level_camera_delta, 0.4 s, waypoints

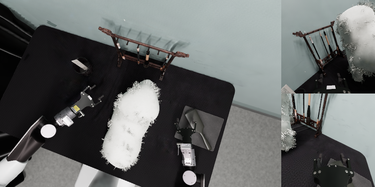R 224 862 -78, -1 24 97, 95 -30 9, 63. L -208 803 61, 75 19 63, 56 32 -76, 53. Camera 972, 0 100 7, 100 0 0

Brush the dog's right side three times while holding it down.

R534497472484495501498 L514446457493518504492
